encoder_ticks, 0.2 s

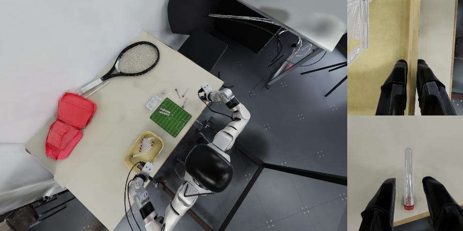R joints 10 -70 -31 2 87 69 -14, 207 -374 37, 43 -12 -90, -30 -95 -2, 31. L joints -3 82 -5 -15 -23 7 -61, 210 190 50, 12 -54 -83, -99 -8 -9, 5. Camera 162 23 880, 15 -19 -97, -79 -61 0
2161,1251,1693,2067,3042,2835,1892,31,2013,2982,1987,1879,1782,2131,1350,5

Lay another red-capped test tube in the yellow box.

2123,1267,1774,2099,2984,2790,1927,29,2013,2982,1987,1879,1782,2131,1350,0
